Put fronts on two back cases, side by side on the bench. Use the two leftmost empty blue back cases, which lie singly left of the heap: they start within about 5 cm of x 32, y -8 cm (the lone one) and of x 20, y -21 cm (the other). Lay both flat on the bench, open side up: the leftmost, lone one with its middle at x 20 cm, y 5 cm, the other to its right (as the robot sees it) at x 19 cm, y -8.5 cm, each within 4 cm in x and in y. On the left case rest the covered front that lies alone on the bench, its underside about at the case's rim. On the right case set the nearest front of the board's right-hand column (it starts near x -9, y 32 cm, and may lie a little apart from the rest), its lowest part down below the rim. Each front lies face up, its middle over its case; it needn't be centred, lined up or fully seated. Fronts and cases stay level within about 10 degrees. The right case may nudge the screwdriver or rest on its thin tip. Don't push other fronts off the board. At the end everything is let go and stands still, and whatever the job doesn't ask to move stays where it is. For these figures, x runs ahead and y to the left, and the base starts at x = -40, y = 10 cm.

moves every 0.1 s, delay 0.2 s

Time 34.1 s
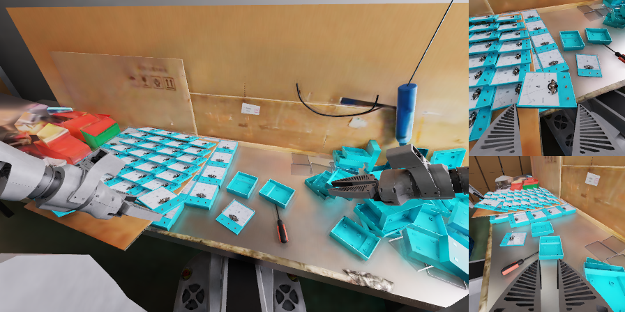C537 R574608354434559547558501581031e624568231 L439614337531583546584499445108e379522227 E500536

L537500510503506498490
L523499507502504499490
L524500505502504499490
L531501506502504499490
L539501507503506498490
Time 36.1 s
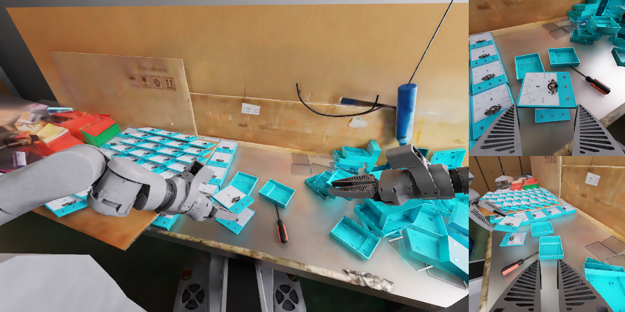C537 R574608354434559547558501581031e624568231 L494623349545574549575499434108e385551266 E500536

L537506509503500498490
L523500509502500498490
L523501507502499498490
L526506507
L529505506502500498490
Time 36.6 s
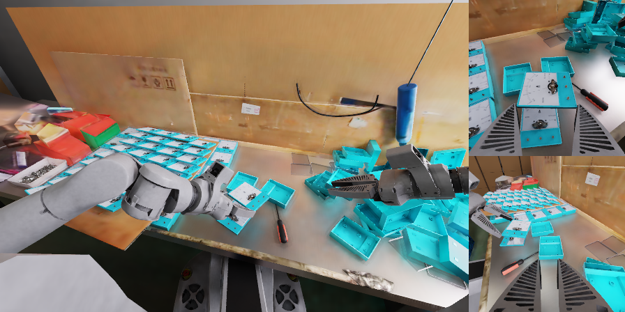C537 R574608354434559547558501581031e624568231 L506626352546572553576500435108e393563273 E500536

L523502508502500498490
L519502505
L515501505502499499490
L511501504
L510501502
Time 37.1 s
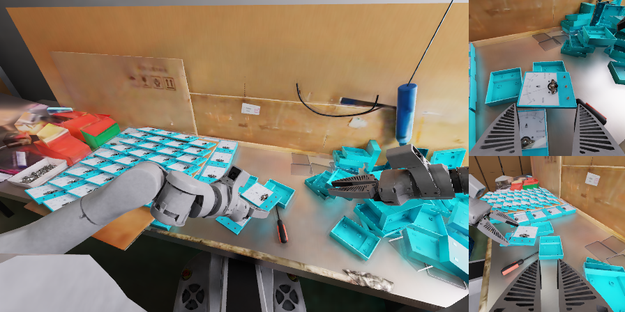C537 R574608354434559547558501581031e624568231 L517629354547570554576500435108e400571277 E500536

L508501503
L506500504
L504501503
L504501502
L504501502501500500490
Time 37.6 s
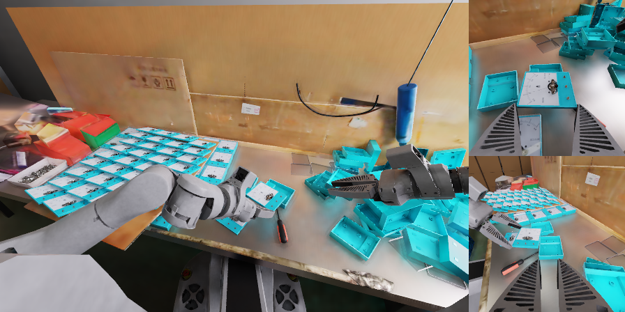C537 R574608354434559547558501581031e624568231 L521630355547569555576499435108e404574279 E500536

L504501503
L503500502
L502499501
hold
hold
